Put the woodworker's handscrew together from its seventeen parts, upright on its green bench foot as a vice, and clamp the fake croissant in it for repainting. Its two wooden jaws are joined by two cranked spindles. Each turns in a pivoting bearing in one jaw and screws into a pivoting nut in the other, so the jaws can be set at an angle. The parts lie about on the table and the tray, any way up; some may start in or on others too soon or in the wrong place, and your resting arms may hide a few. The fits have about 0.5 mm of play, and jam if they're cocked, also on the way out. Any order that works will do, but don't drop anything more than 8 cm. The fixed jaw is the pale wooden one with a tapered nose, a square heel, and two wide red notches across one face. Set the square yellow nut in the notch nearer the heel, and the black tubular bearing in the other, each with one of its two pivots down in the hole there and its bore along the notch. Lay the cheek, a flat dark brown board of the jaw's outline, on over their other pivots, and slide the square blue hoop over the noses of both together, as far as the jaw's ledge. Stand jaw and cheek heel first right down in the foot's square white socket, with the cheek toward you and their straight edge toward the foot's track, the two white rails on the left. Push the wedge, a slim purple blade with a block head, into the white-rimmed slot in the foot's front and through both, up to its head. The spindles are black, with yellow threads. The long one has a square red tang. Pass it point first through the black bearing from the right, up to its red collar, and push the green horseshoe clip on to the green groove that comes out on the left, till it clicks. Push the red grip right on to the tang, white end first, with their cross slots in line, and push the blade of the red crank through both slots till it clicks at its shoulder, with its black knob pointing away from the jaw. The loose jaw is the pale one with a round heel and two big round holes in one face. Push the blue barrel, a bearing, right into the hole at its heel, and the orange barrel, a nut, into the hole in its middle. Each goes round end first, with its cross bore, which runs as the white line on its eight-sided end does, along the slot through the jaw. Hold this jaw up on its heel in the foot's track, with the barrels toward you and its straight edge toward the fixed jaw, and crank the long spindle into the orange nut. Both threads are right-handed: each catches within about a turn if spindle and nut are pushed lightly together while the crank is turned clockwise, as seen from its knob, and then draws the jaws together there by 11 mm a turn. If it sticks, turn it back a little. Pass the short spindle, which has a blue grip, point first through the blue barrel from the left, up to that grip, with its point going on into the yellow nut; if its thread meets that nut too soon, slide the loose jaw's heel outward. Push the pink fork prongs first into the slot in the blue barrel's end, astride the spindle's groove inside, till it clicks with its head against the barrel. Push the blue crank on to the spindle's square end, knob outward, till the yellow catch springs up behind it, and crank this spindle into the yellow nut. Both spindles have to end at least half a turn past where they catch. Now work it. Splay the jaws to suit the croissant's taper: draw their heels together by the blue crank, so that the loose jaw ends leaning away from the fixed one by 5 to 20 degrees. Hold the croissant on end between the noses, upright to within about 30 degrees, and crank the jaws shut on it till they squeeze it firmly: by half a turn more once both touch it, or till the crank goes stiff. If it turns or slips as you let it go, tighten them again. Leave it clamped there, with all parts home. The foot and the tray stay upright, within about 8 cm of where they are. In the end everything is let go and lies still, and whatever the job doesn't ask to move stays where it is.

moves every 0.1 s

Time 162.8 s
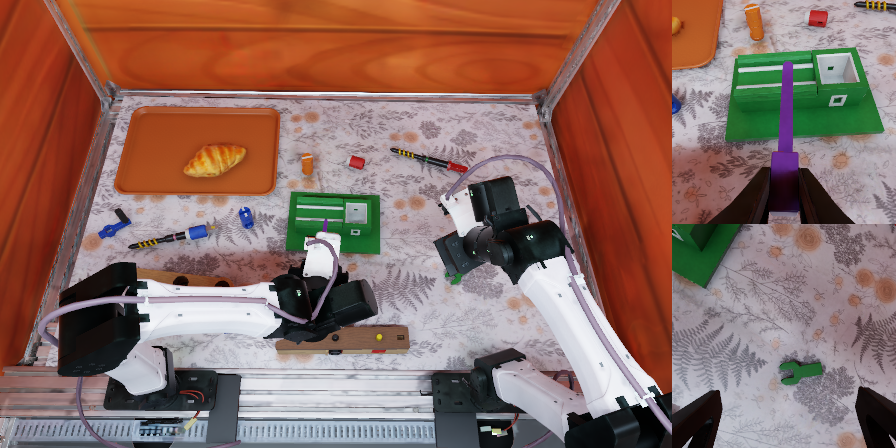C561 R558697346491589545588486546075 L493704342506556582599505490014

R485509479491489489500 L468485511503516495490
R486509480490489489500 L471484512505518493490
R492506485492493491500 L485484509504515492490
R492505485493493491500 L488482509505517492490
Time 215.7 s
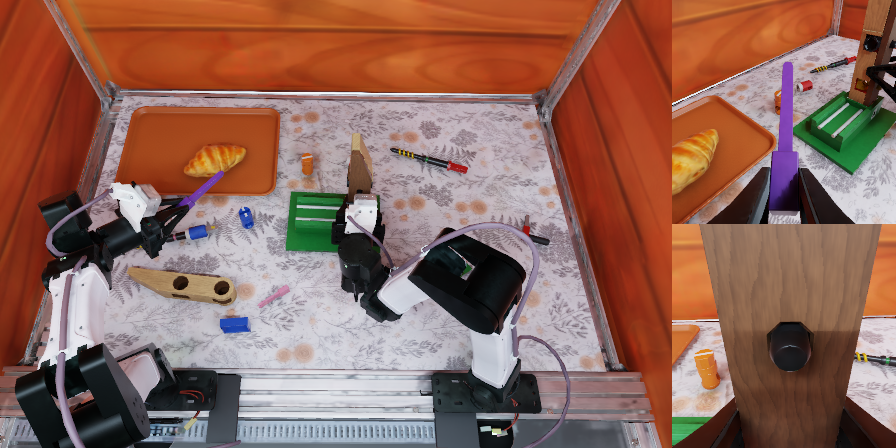C561 R513706378504507600600500496042 L434686360571523567568503427014

R502493501501502502500
R501493501501502502500
R501493501501502502500
R501493501502502502500
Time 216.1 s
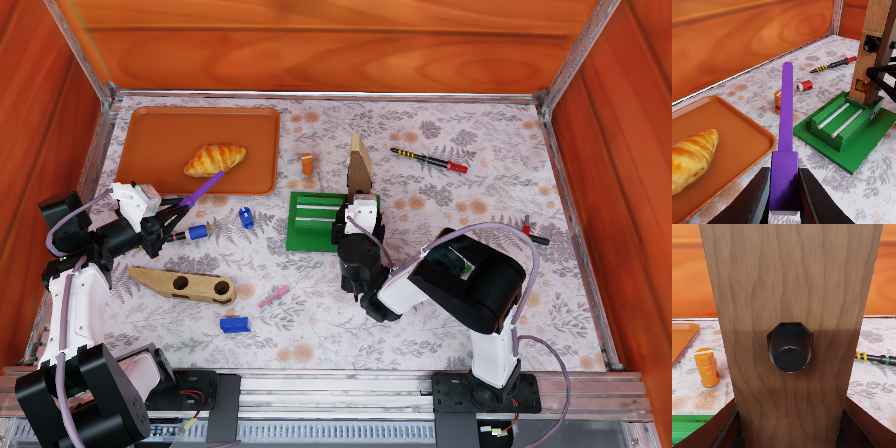C561 R513707378504507600600499496042 L434686360571523567568503427014

R501493501502502502500
R501492501502502503500
R501493501502502502500
R501493501502502502500
R501493501502501502500
R501493501502501502500
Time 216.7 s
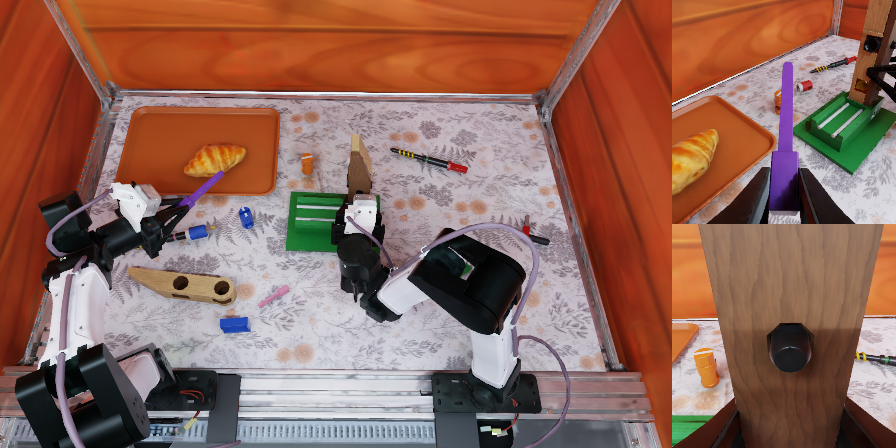C561 R513706378504507600600499496042 L434686360571523567568503427014

R501494501
R501496501
R501499501501500502500
R501502501
R501505501500499501500
R501505501
R501508501
R501511501
R501512501
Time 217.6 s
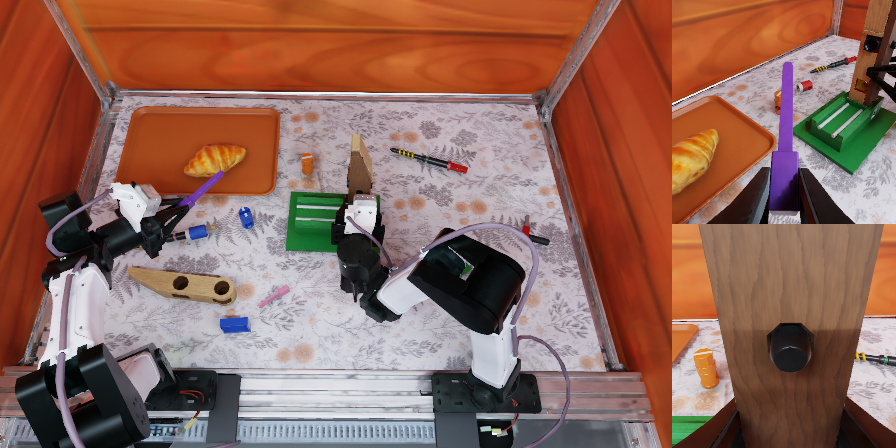C561 R513706378504507600600500496042 L434686360571523567568503427014

R501514501
R501517501
R501518501
R500520501
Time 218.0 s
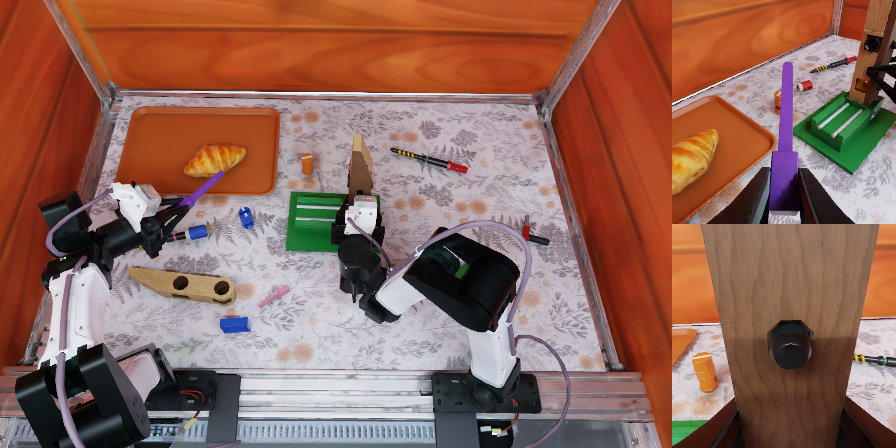C561 R513706378505505600600501494042 L434686360571523567568503427014

R500500500500500500500
hold
hold
hold
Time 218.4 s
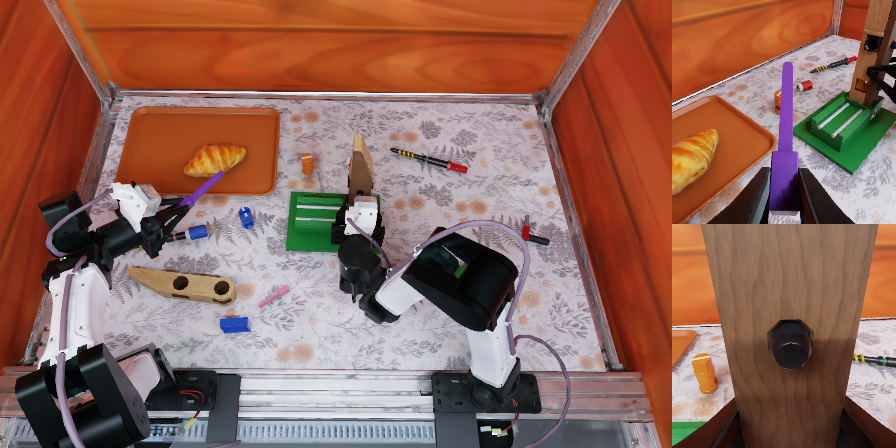C561 R513706378506504600600501494042 L434686360571523567568503427014

R500501500500500500514
R500501500500500500505
R500502500
R501506499498499498495
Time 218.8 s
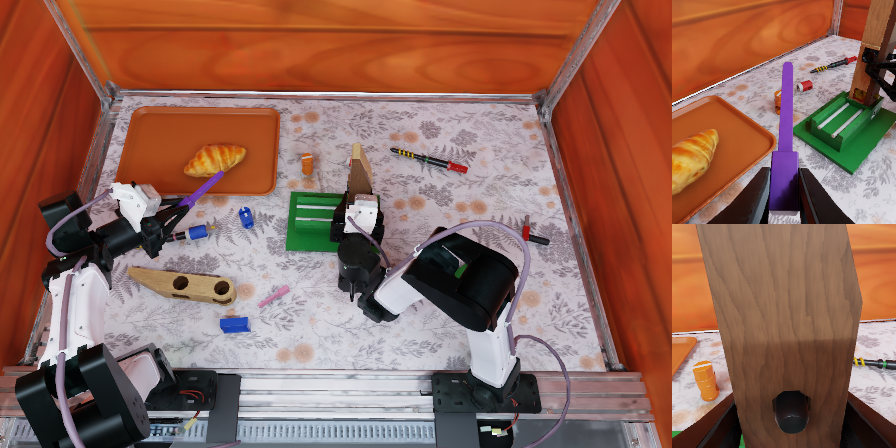C561 R513705378507503600600503493050 L434686360571523567568503427014

R500507499498498498500
R500507499498498498500
R500507499498498498500
R500507499498498498500
R501507499498499498500
R501506499
R501506499
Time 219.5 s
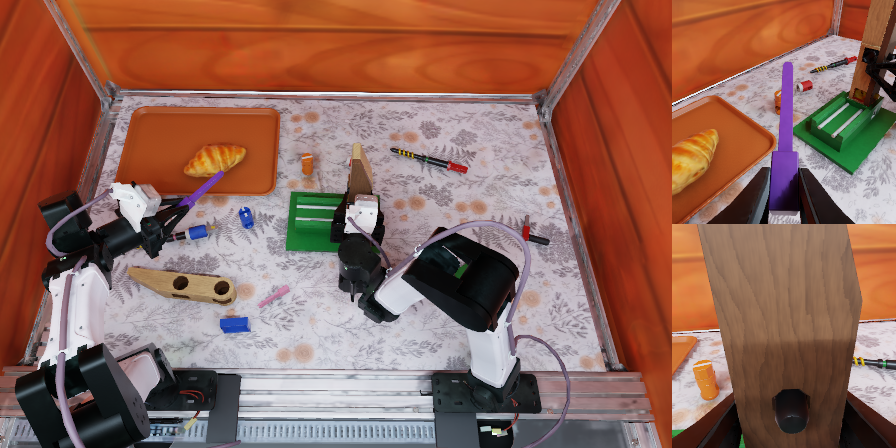C561 R513705378507503600600503493050 L434686360571523567568503427014

R501506500
R501506500
R501506500
R501506500
R501505500
R501505500
R500505500
R500505500
R500505500
R500504500
R500504500
R500504500
R500504500
R500503500
R500504500
R500504500
R500503500
R500502500
R500501500500500500500
R500500500
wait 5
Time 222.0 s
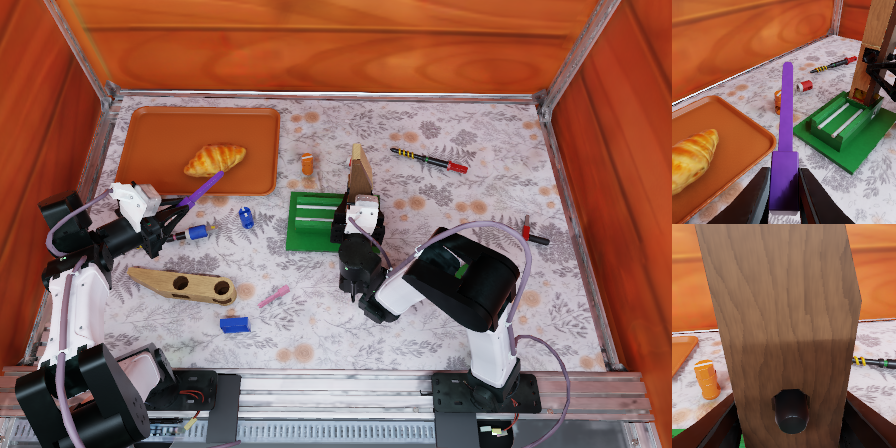C561 R513705378506503600600504494050 L434686360571523567568503427014

R500500500500500500528
R500500500500500500528
R500495501502500502516
R498488502504501506500
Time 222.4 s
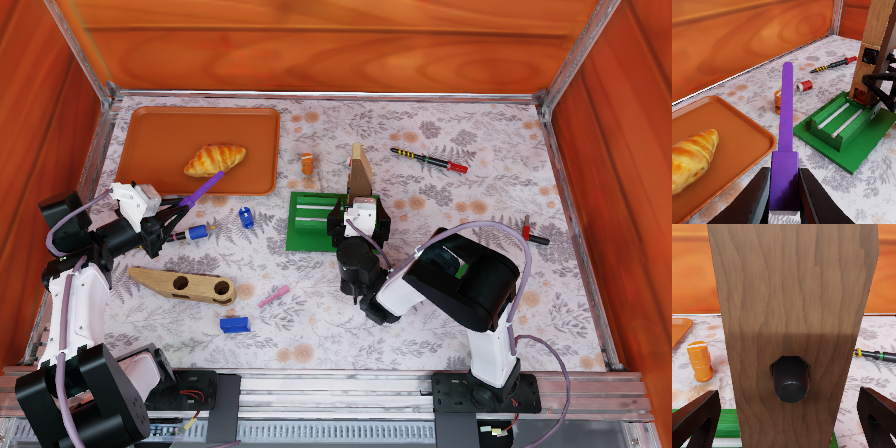C561 R514709378506507600600497495077 L434686360571523567568503427014

R498488502504501506500
R498488502504501506500
R498488502504501506500
R498488502504500505500
R498490502503500504500
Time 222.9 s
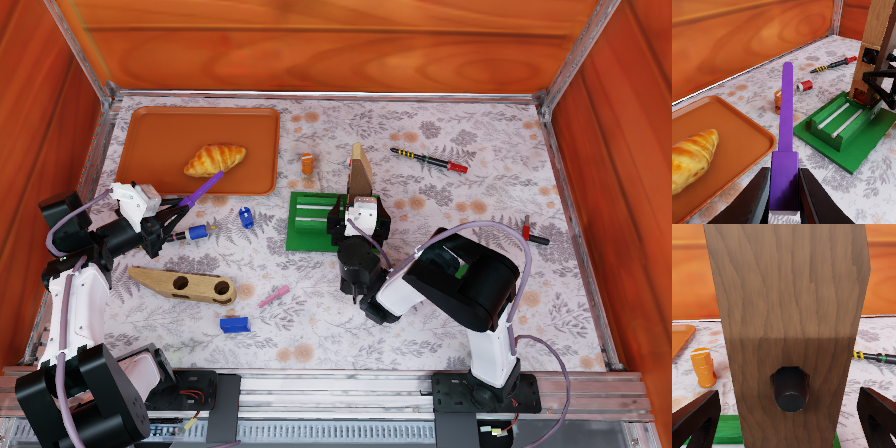C561 R514707378505506600600501495077 L434686360571523567568503427014

R499493502502501503500
R499496501
R500498500
hold
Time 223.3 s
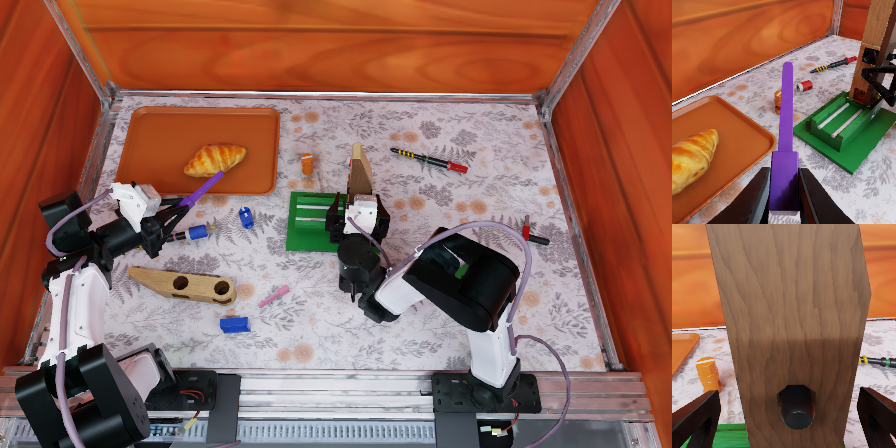C561 R513705378505504600600503494077 L434686360571523567568503427014

hold
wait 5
R501500494 L506503498499499500490
R500500489 L511505497499497500490
R502500479499498499500 L521512493498493500490
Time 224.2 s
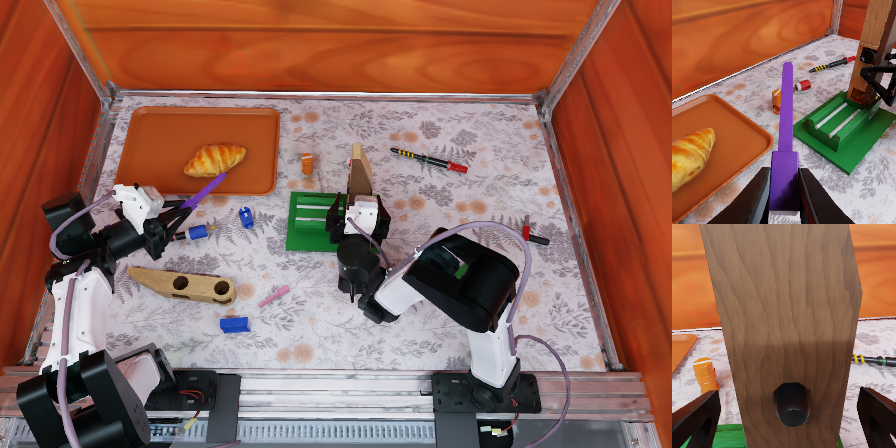C561 R513706377506504600600503493077 L436687359571524567568502427014

R504500470498496498500 L530517492497490501490
R506498473499497499500 L522513497498489501490
R514493479498494499500 L519512501498485501490
R521494483496490497500 L518513504498482501490
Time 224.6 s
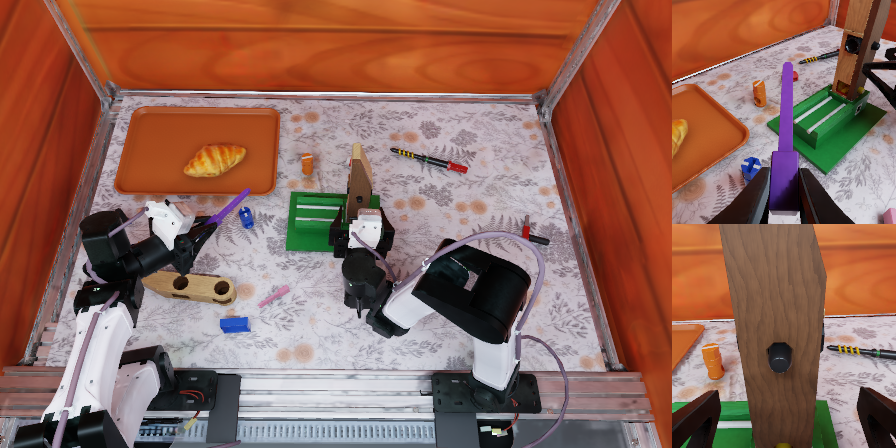C561 R514705371503505600600502497077 L446692354569527568570501429014

R521496485495489496500 L517513503498483500490
R523497488492483494500 L515512504499481500490
R527502490490479490500 L514511506499478500490
R521508491490481490500 L508506507501481500490
